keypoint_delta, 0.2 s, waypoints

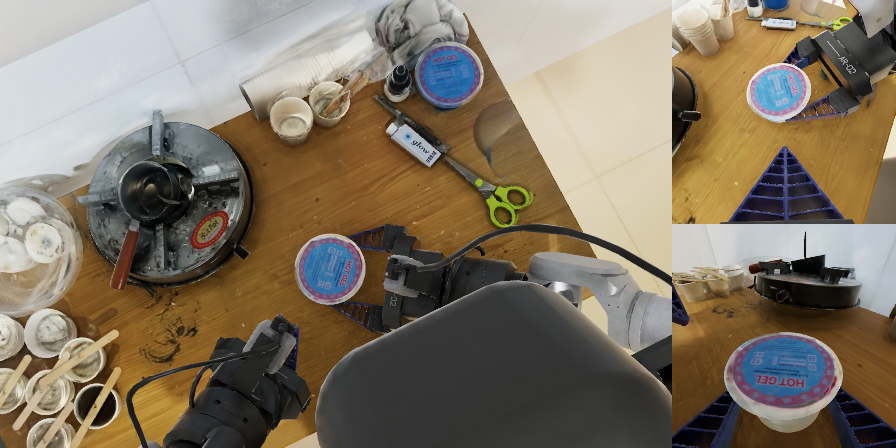R -4 1088 127, -95 27 16, 17 1 98, 74. L -51 1031 45, 41 65 64, 85 -1 -53, 0. Camera 1113, 0 99 17, 100 0 0

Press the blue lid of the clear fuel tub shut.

R500500500503500512498500488 L497497497501496503501496503
